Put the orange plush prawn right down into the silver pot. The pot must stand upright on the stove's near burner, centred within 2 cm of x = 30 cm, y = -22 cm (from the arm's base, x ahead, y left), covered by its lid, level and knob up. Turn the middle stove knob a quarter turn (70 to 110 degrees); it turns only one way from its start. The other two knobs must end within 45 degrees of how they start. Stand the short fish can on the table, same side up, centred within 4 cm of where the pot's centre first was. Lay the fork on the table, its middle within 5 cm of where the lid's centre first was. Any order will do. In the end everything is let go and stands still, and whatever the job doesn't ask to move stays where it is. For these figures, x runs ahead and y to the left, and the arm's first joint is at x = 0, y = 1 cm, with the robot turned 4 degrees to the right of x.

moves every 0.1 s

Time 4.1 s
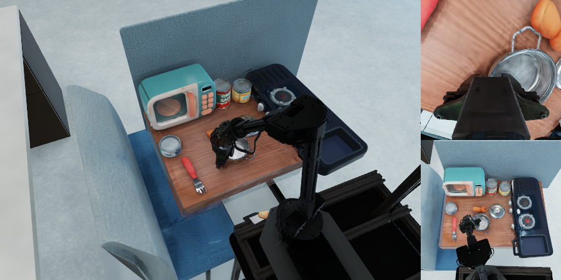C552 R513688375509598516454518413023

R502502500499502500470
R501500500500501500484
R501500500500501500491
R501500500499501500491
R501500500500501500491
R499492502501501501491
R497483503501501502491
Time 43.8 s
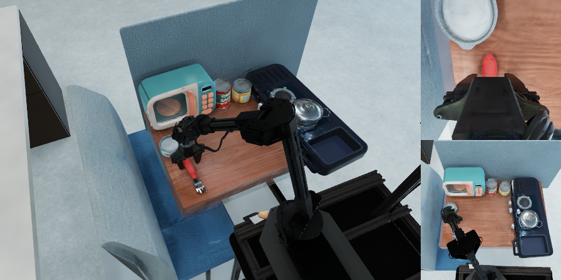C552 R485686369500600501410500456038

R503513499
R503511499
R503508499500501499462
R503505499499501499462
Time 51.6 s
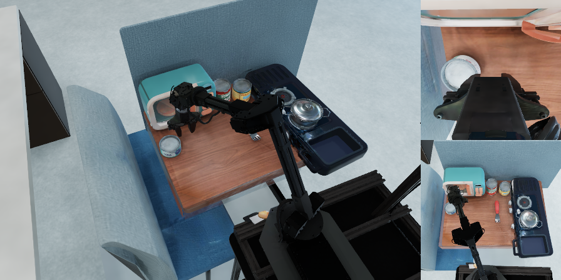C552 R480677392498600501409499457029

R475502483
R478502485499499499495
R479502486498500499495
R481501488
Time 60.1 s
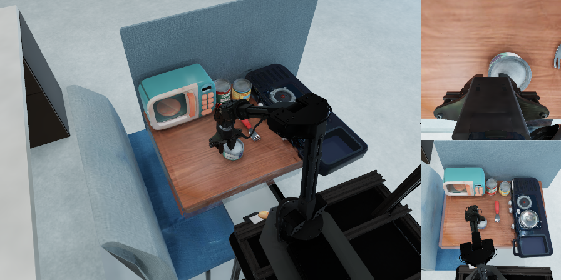C552 R512680380500600500409500458023

R503464500502500501508
R507468494501500501512
R509473490500500500508
R509479490500500500507
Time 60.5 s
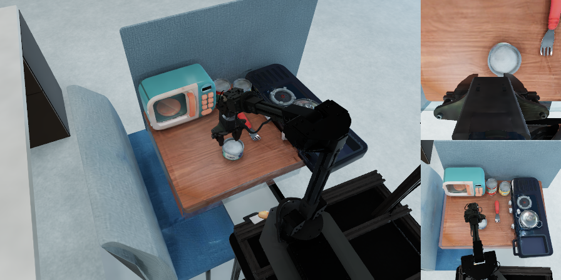C552 R514667377499600501409500458036

R508485491
R507493494
R504498497
R503501499
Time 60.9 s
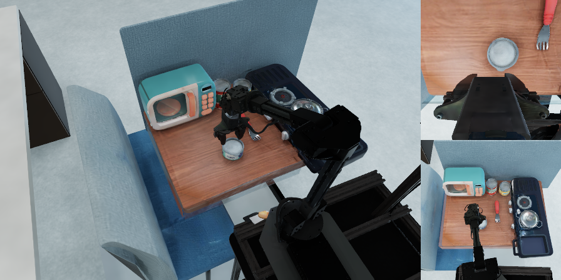C552 R515664376499600502409500459038

R503501499
R503501500
R502501499
R502501500
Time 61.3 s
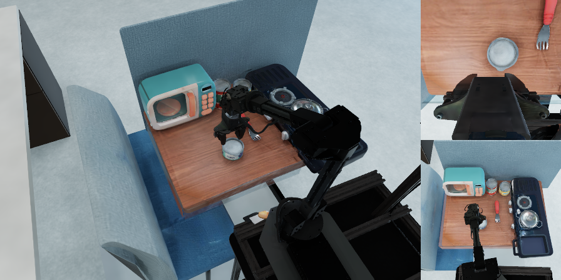C552 R515664376499600502409500459038

R503501500
R503502499
R502501500
R502501499
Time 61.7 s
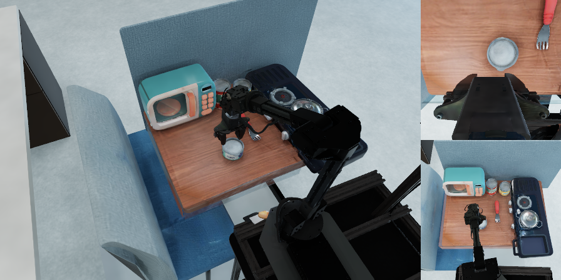C552 R515664376499600502409500459038

R502501500
R503501500
R503502499
R502501500
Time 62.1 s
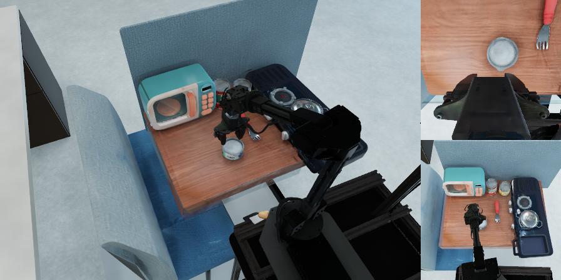C552 R515664376499600502409500459038

R502501499
R502501500
R502501500
R502501500
R503502499
R503502499
R502501500
done
